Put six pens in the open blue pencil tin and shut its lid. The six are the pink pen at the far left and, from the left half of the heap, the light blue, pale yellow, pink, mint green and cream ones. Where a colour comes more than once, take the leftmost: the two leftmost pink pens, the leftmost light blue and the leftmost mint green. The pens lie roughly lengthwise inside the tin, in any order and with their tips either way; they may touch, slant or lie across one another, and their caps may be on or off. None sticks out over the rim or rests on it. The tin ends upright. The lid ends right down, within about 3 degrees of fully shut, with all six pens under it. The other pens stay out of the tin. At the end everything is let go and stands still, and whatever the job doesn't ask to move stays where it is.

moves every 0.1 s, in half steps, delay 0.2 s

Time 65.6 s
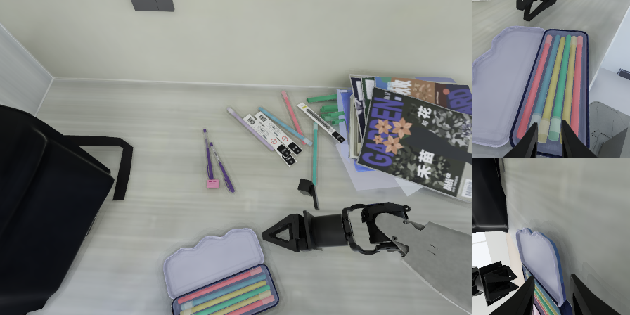C566 R515630263411546497546589501031e634569189 L476628226576548544549503413021e358540153

R502498504 L496502502
hold
hold
hold
hold
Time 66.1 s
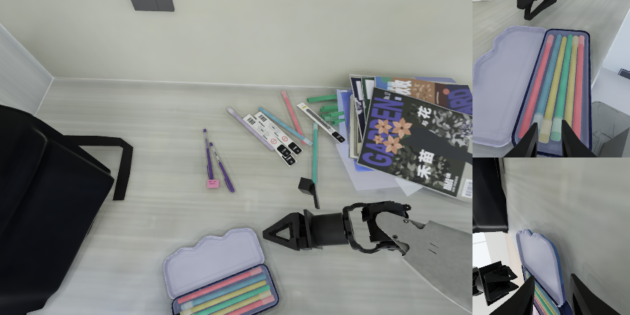C566 R516630264411546497546589501031e633569190 L475628226576548544549503413021e359540153

R492510496 L500506500
R486520495 L502512500
R486522495 L504514502
R488518495e499496518 L508514500
R494512496e507486522 L510514499
R502504504 L508516500
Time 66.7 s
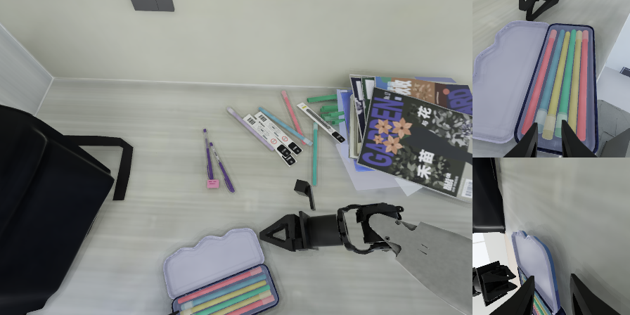C566 R513633263411545497545589501031e632570191 L475630227575548545549503413021e359542153

R506502508 L506508500
R506504502 L504502500
R504504502 L504500498
R504504502 L504500498
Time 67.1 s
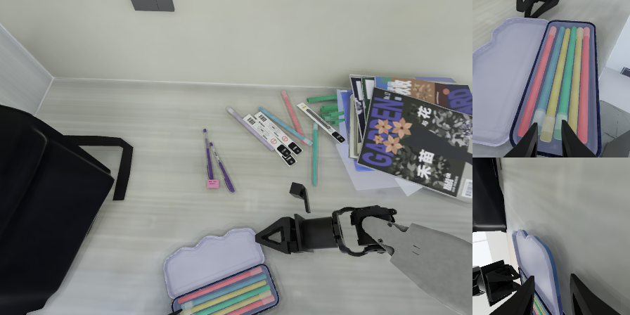C566 R512634262411545496545589501031e632569193 L475632227575548545549503413021e361544152

R504504502 L504500498
R504504502
R504504500
R504504500
R504502500
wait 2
L500504500
L500510500
L500508500
L498508498
L496508498
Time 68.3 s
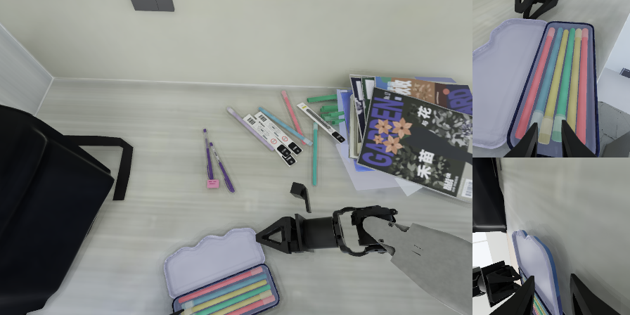C566 R512634262411545496545589501031e633569193 L477632227576547545549503413021e361545152

L496508496
L496508496
L496506496
L496506498
L496506498
R498496502 L496504498
R496492504 L496504498
R488492499 L496504498
R478494495e501494516 L496504500
R472494494e497496518 L496504500
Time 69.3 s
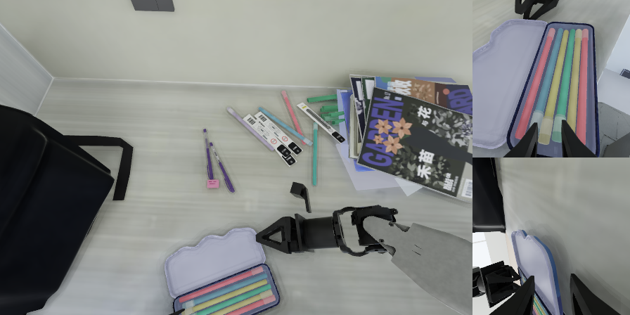C566 R512634262411546496546589501031e633568193 L477632227576547545549503413021e361545152

R468490494 L496504500
R468488492506496504500 L496504498
R463486488510490507500 L496504498
R465482486515484513500 L496504500
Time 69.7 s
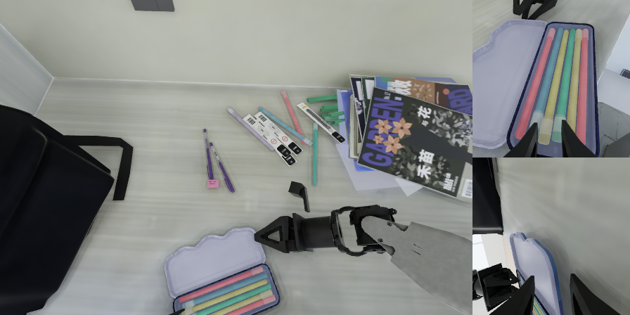C566 R511634263412548497548588502031e633567195 L477632227576547545549503413021e361545152

R471480486517482515500e497496522
R477476491523482517500e499490524
R480468499529478518500 L498504498
R482464495531474524500 L498504498
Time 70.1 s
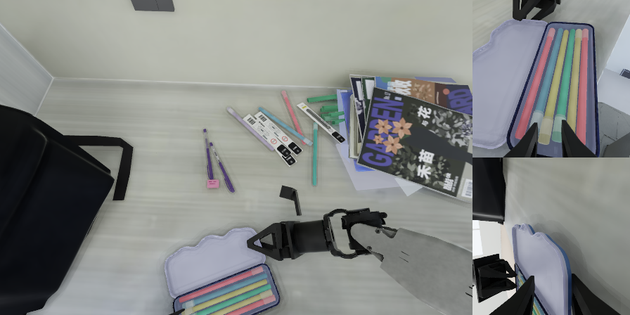C566 R507633260410544494542589517031e632568197 L477632227576547545549503413021e361545152

R486464493535472526500 L498504498
R489464491540472528500 L496504500
R489464487542470530500 L496504500
R493464484549470523500 L498502498
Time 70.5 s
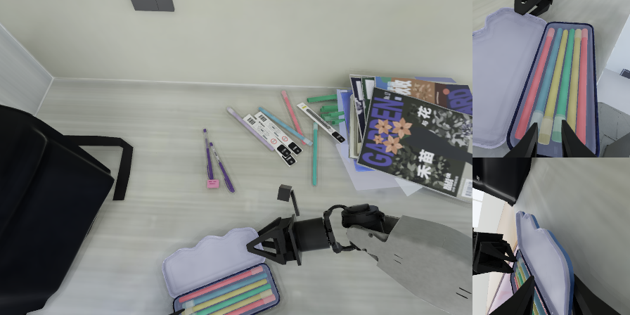C566 R506630259407534487525585546031e633566201 L477632227576547545549503413021e361545152

R495466482555472515500 L498502498
R499462476559470513500
R502462470561468513500e514488493
R504470468563470513500e515490485
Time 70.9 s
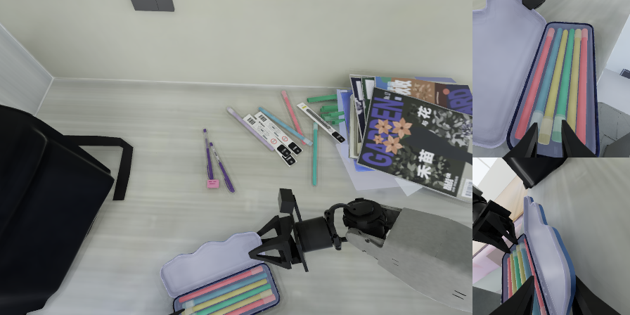C566 R506626256407530480504563578031e634564203 L477632227576547545549503413021e361545152

R504476462563472515500
R505486452563472513500 L498490500
R509492453563474511500 L496478500
R510494457561474511500 L480470495
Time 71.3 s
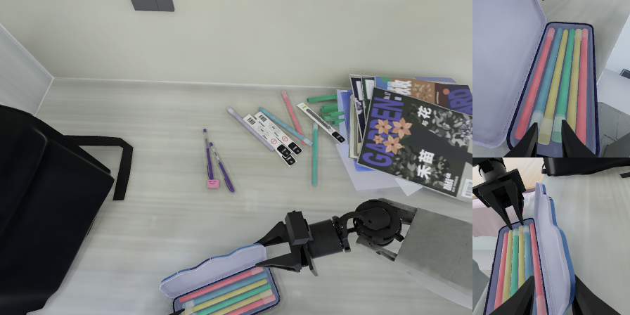C566 R509622252409535478483518597031e637561201 L477632227576547545549503413021e361544152

R510498457561474511500 L467466488
R506504460559480515500e512502461 L461466486
R504508458557484519500e509508451 L465470484
R503518454551488519500 L475472489
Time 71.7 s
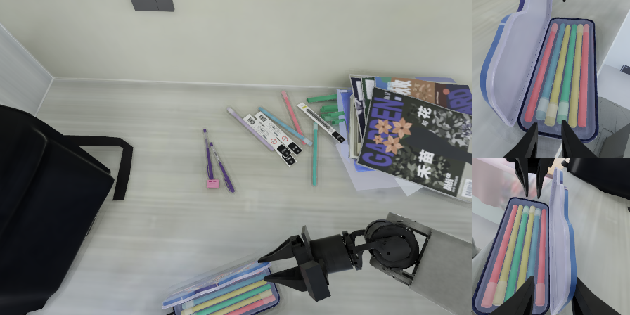C566 R512622246410539481468470590031e641558197 L471630226575549544549503413021e357538155

R503522454551488515500 L486474493e478456539
R502520464547490513500 L498478498e486474533
R499516474541494514500 L504484502
R501512478543494510500 L507482516
